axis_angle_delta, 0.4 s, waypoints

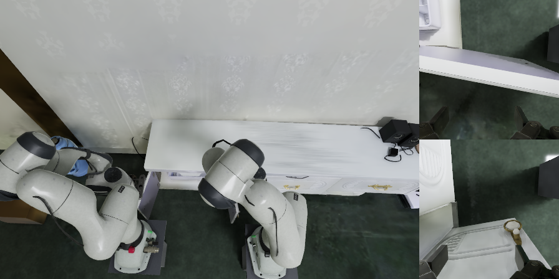R 243 -215 260, 1 4 -100, -100 0 -1, 88. L 244 391 246, 10 1 -99, -99 0 -10, 88. Camera -177 -12 1565, 51 0 -86, 4 -100 3

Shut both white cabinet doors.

right position: 0.2 6.6 -6.1; rotation: -0.97 0.22 0.07 2.7
left position: 0.2 -7.6 -4.6; rotation: -0.21 0.98 -0.01 3.8
